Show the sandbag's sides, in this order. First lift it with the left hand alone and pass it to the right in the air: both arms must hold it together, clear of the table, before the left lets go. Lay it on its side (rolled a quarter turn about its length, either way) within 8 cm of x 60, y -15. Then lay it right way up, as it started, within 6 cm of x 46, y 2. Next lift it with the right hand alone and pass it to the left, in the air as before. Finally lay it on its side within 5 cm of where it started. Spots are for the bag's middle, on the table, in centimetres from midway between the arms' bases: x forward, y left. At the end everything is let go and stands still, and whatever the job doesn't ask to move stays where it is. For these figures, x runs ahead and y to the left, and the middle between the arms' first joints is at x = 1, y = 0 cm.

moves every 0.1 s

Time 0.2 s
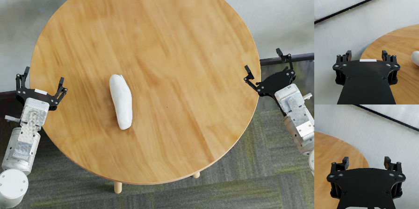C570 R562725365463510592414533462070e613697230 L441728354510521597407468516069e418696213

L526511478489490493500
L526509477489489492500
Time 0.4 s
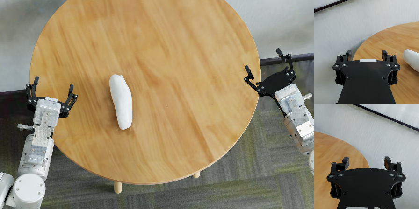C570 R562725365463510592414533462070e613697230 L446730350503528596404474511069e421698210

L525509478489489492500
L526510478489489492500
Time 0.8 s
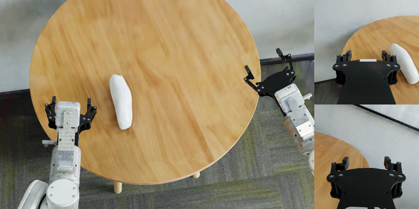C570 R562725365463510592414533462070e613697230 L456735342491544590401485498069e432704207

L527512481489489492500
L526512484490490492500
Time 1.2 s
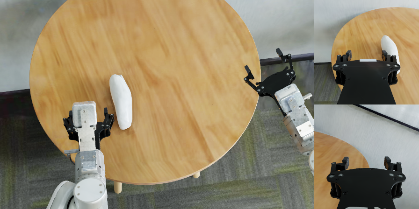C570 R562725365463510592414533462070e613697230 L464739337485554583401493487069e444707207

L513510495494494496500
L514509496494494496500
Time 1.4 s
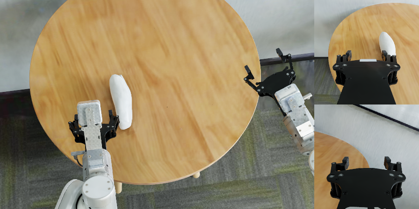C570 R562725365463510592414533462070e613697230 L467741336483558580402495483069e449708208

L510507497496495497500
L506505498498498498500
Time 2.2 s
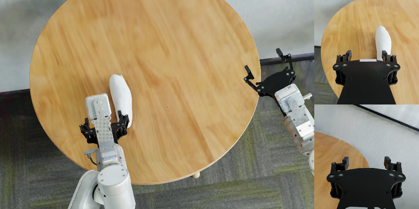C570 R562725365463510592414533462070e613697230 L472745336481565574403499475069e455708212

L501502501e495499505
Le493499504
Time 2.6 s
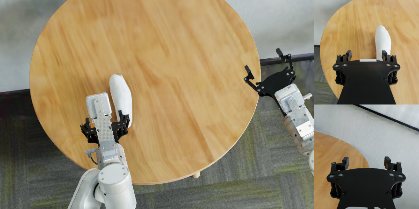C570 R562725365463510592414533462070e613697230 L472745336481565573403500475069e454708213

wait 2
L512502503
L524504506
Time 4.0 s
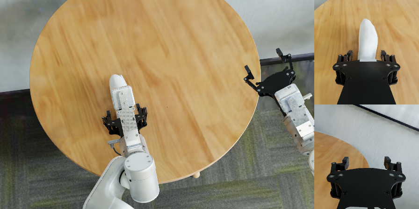C570 R562725365463510592414533462070e613697230 L482755344480565573403499475060e455706226

L500505505500500500488
L501504504
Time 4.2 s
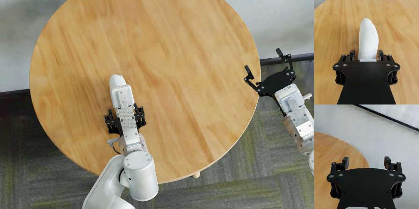C570 R562725365463510592414533462070e613697230 L482756345480565573403499474053e455706226

L501502502500501500460e493497507
L501500501500501500460e491497507
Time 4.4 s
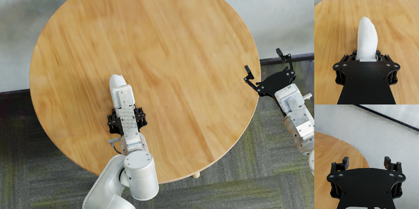C570 R562725365463510592414533462070e613697230 L482757345481566573403500475037e454706227

L499499502501500501470
L501499501500500500481
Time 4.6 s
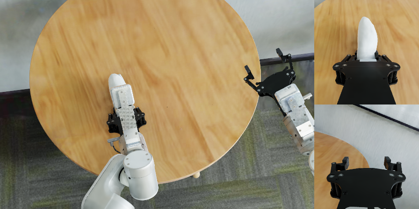C570 R562725365463510592414533462070e613697230 L482757345480565573403499475032e453705228

L501500500500500500481
L501499500500500500481
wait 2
R493500491504497495500 L501491499500506500490
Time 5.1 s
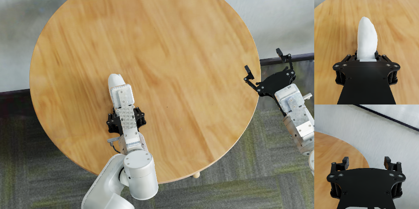C570 R561725364463510592415535462070e614697230 L482756345482565573403499476032e452705228

R487501482508494490500 L501482499500512500490
R483504477509492488500 L499480498501516500490
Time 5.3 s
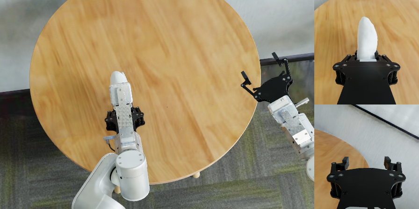C570 R559725360459506591419544461070e615697229 L482752345489565575401499486032e447705227

R483504476509492488500 L501482497501519499490
R483503476510493488500 L501485496500520500490
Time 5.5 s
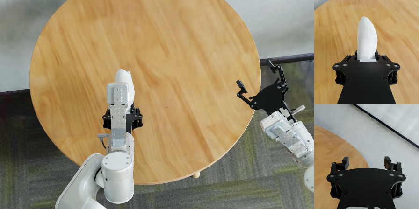C570 R555725356455503589426554460070e616696227 L483749344500565576400500500032e439703226

R483504476510493488500 L501484496500520500490
R482504477509492488500 L504484496501520500490
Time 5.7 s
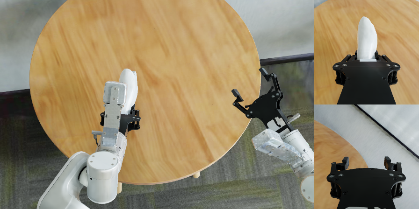C570 R552726351450500587433564461070e618695226 L484747343512565575401501515032e432700226

R483503477509492488500 L503485496501519501490
R483502478509492488500 L505487496500520501490
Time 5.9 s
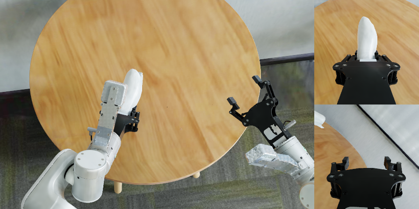C570 R549726346445499584441572463070e619695225 L485744342523565572404501529032e425697227

R482503478509493489500 L505486497500520500490
R481502479510493489500 L504487497501519500490
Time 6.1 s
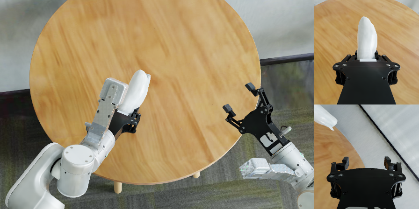C570 R545726342441497581449579466070e620694224 L487741341533565568410501543032e420693229

R479503478509492488500 L505488497501519501490
R479503480509492488500 L507490497501520501490
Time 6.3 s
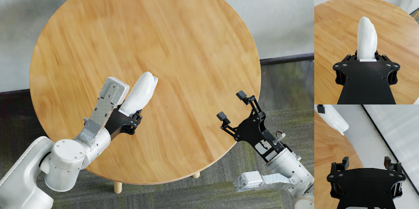C570 R541727337436497577458586469070e620694224 L489739340543565563417501556032e416689231

R478502482510493488500 L506490498501520500490
R476502485510493488500 L506491498501519501490
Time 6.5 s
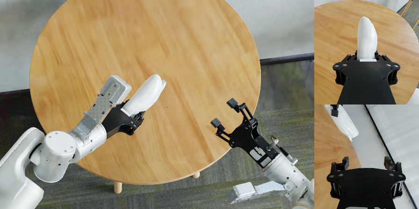C570 R536728334432497573468591474070e621693224 L491737339552565556426501567032e413685234

R475501488510492489500 L506491498501519501490
R474500493510492489500 L508491498500519500490
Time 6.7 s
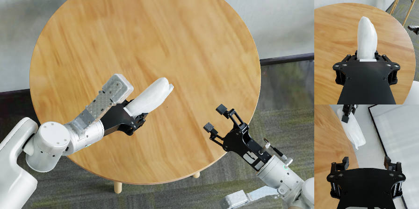C570 R531728331427497569477595480070e620693226 L493736338560565548437501577032e412682238

R474501497509493489500 L506492499500518501490
R484500500505496493500 L504495501501511501490
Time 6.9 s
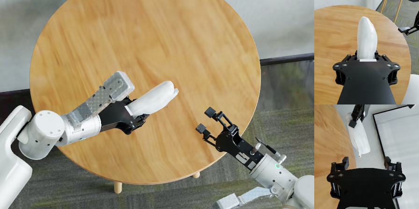C570 R527728330424498565484598485070e619694228 L494734338564565541446501584032e412679241

R487500503505497494500 L505496501501509500490
R486500505506496493500 L506497498500511500490
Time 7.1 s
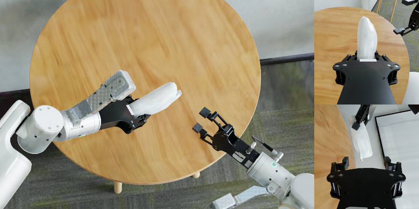C570 R524728331423499563489599488070e619694229 L495734337567565536452501588032e413678243

R485499506505496494500 L505495500500510500490
R489500505504497496500 L505496500500508500490
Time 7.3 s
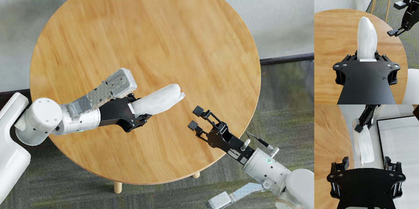C570 R522728331421500561493599491070e617694231 L496733337570565531458501591032e414677245

R491500504503498497500 L505497500500507500490
R493500504503498497500 L505497499500507500490
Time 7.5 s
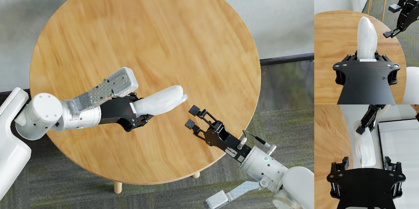C570 R520728332420500560495600494070e617695233 L497732337571565528463501593032e415676247

R493500505503498496500 L504497499501508500490
R494500505503498496500 L505497500501508500490
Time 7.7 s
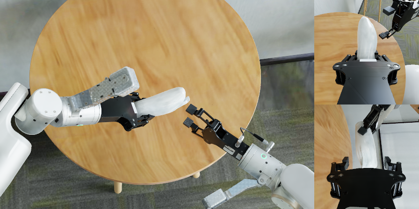C570 R519728333419501559498600496070e616695234 L498731337573564524468501595032e416675249

R493500504503498497500 L505497500500507500490
R495500503 L504497500500505500490
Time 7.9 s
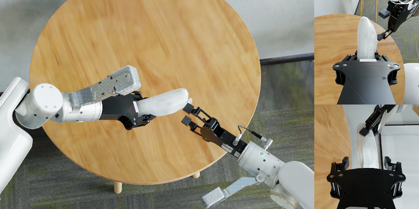C570 R518728334419501558500600498070e615695235 L499731337574564520473501596032e417675251

R497500502
hold
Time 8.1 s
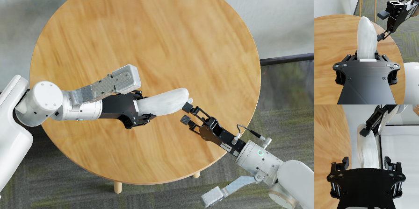C570 R517728334419501558500600498070e615695236 L499731337574564520473501596032e417674251

hold
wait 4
R493500506501499499500
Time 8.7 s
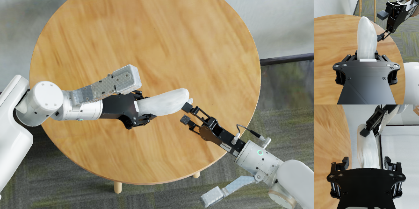C570 R517728334418501558501600498070e614695236 L499731337574564520474501596032e417674251

R487500511501498499500
R487499511501498500500
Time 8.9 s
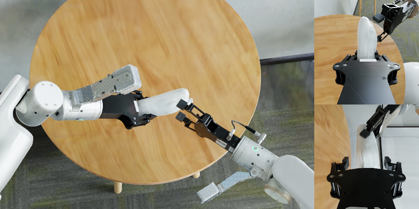C570 R514728336417501556501600499070e612696238 L499731337574564520474501596032e417674251

R490500509
R491501508501499499500
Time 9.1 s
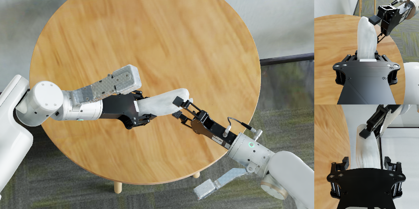C570 R512729338417501556501600500070e610696240 L499731337574564520474501597032e417674251

R492500507
R494500506
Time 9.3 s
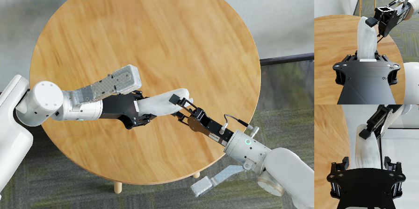C570 R510728339417501555501600500070e609696242 L499731337574564520474501597032e417674251

R495500504
R495501503500499500492
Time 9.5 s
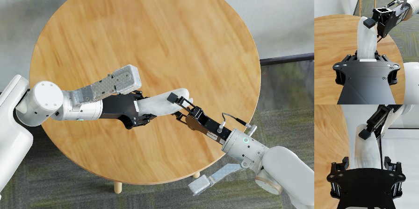C570 R509728340417501555501600500069e608697242 L499731337574564520474501597032e417674251

R495501504500499500492
R494500505500500500494
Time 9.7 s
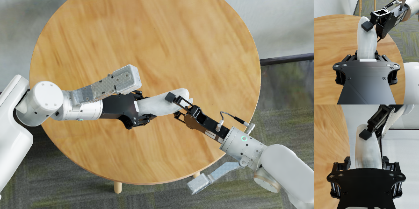C570 R508729340416501555501600500063e607697243 L499731337574564520474501597032e417674251

R495499504
R498500502500500500461
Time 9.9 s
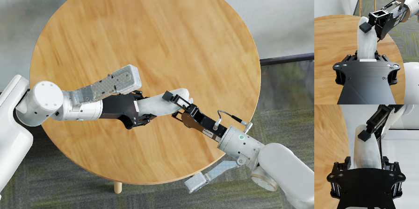C570 R507728341416501554501600500057e606697244 L499731337574564520474501597032e417674251

R501501501500500500462
R501501500500500500473
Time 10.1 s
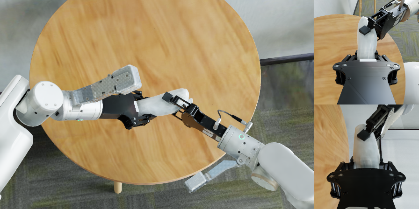C570 R507728341416501554501600500042e606697244 L499731337574565520474500597032e417674251

R501501500500500499482
R501501500500500499482
R500501500500500500482
hold
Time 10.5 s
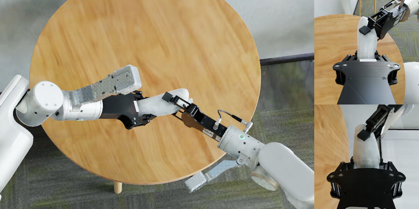C570 R507728341416501554501600501042e606697244 L499731337574565520474500597032e417674251

hold
hold
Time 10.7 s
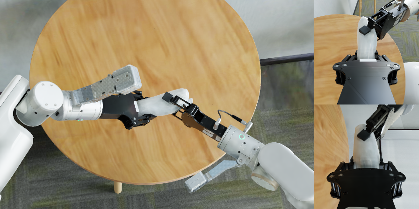C570 R507728341416500554501600501042e606697244 L499731337574565520474500597032e417674251

hold
L499500500500500500538
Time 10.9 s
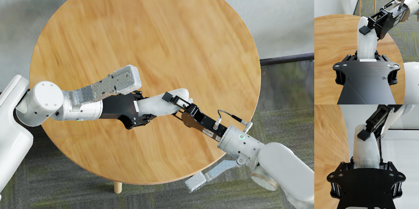C570 R507728341416501554501600501042e606697244 L499731337574564520474501597035e417674251

L499500500500500500538
L497498499500500500531
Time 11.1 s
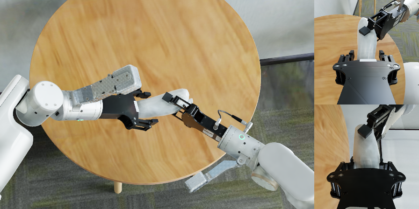C570 R507729341416501554501600500042e606697244 L499730337574564520474501597062e417674251

L495497499500500500512
R506503503494504502490 L484490497
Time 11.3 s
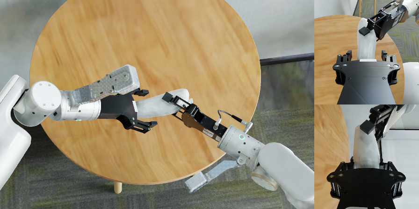C570 R508729341417501555501600499042e606697244 L498729336574564519474501597068e416674250

R513507505488508504490 L475483494
R515507505485510506490 L476485496508501501500
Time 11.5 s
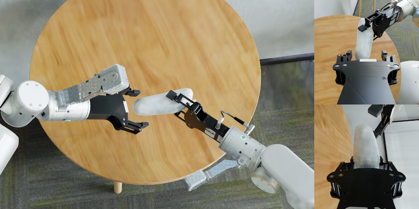C570 R510731343420505560497599488042e607698242 L493725335574564521474498597068e412672248

R515507505485510506490 L485491497515503502500
R514506504485509506490 L489497494517504502500
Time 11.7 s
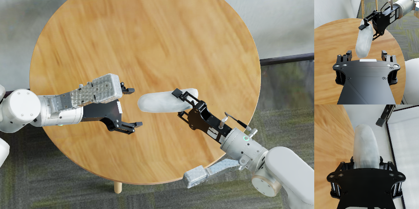C570 R513733344424509565492597477042e607698239 L490723335574562526477487596068e409671244

R515506504485509506490 L488497494517504502500
R515506504485510506490 L487498493517503502500
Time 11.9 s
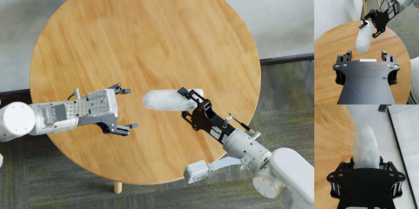C570 R516734345429514568487593467042e608699237 L488722334574560532480474594068e405671240

R515506504485510506490 L488499493518503502500
R514506504486510506490 L488501492518504502500
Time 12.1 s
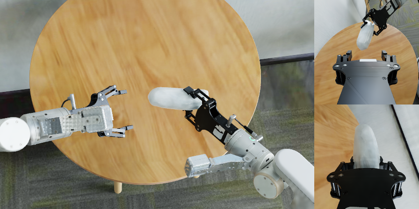C570 R519736346433520572481589458042e608700235 L486722333573556539482461590068e403670236

R513506505486510506490 L488501492517504502500
R512506504485509507490 L488503492517504502500
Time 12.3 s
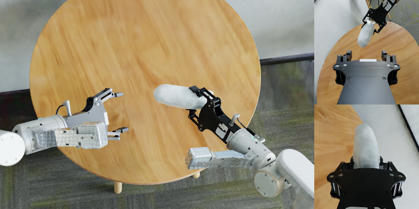C570 R522738347437526574474582449042e607700234 L484721331574552544486449585068e400670232

R512505505485509507490 L489504491517504502500
R513505505485510506490 L489506490517503502500
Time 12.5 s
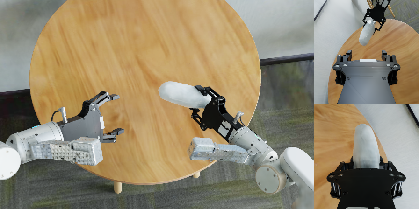C570 R525740348441532574467575442042e607701233 L482721330574547548489438577068e399669229

R512505504485510506490 L489508489517503502500
R512505504485510507490 L490510488516504502500
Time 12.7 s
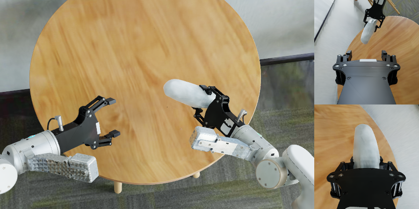C570 R527742349445539574460566437042e606701233 L480722328575541552492428569068e398669226

R512506505486510507490 L491510489516504502500
R511506505486510506490 L491511490516503502500
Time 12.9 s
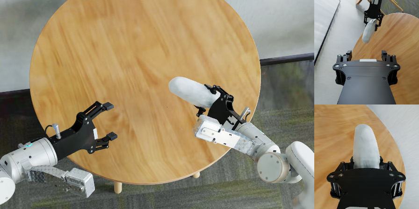C570 R530744350449545574453557433042e605702233 L479723327576535555495419559068e397669224

R511507505485509506490 L491512490516503502500
R510505506485509507490 L492513489516504502500
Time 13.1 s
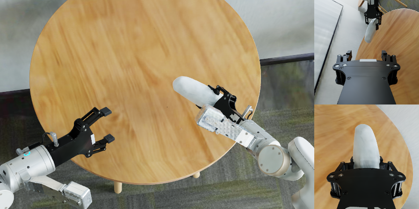C570 R532746350452551571446547430042e603702234 L477724325576529557498412548068e397670222

R511506506486510506490 L492513490517504502500
R510508505486510506490 L493513490517503502500
